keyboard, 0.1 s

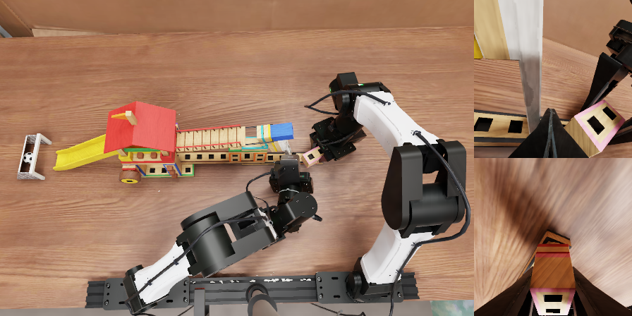R 212 823 307, -22 97 -12, 49 0 -87, 31. L 145 819 295, 18 20 96, 94 -32 -11, 0. Camera 872, -1 94 34, 100 1 0

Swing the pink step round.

R> e5 x31
